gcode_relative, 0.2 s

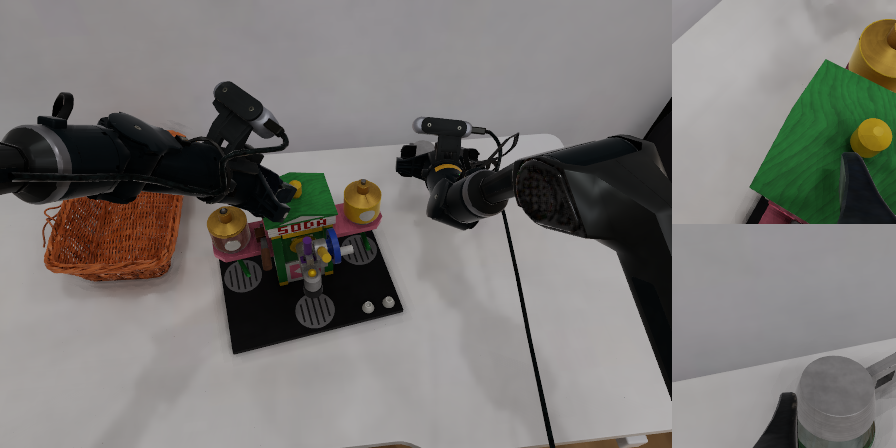R 607 -248 89, 90 -15 -42, -16 -99 -1, 74. L 430 25 228, 44 -55 -71, -78 -63 0, 27. Camera 8 -5 695, 60 -7 -80, -11 -99 0

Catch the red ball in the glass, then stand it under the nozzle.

T1 G91 G1 X4.4 Y5.1 Z-21.5 A0.6 B2.5 C-2.7 S73.8
T2 G91 G1 X0.0 Y0.0 Z0.0 A0.0 B0.0 C0.0 S26.4
